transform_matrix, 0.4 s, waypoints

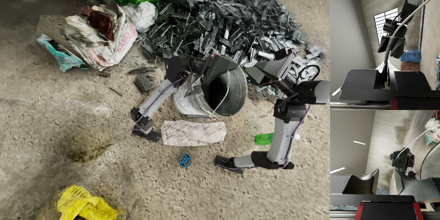R 298 -32 639, 23 94 26, 17 22 -96, 45. L 288 28 618, -17 -96 24, 25 -28 -93, 4. Camera -59 170 1058, 25 7 -97, 34 -94 2
right matrix: 0.959 0.170 0.228 0.298 -0.262 0.220 0.940 -0.032 0.110 -0.961 0.256 0.639; gripper: 0.045
left matrix: -0.953 0.253 -0.170 0.288 0.097 -0.275 -0.956 0.028 -0.288 -0.928 0.238 0.618; gripper: 0.004

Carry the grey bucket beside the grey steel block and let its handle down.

right matrix: 0.958 0.179 0.223 0.296 -0.260 0.222 0.940 -0.032 0.119 -0.958 0.260 0.641; gripper: 0.044
left matrix: -0.963 0.258 -0.073 0.300 -0.025 -0.355 -0.935 0.039 -0.267 -0.899 0.348 0.640; gripper: 0.000
